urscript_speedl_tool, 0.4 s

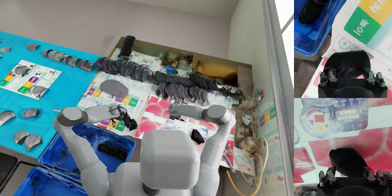R 268 1258 720, 21 87 45, -91 0 41, 66. L -113 1255 592, 33 94 7, -21 0 98, 65. Camera 1332, 1 83 56, 100 -1 0

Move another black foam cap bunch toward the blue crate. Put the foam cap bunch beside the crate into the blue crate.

speedl(in_tool([-0.021, 0.000, -0.034, 0.00, 0.00, 0.00]), a=5) # right
rq_move(183) # right
speedl(in_tool([-0.015, 0.001, -0.038, -0.01, 0.00, 0.01]), a=5) # left
rq_move(183) # left
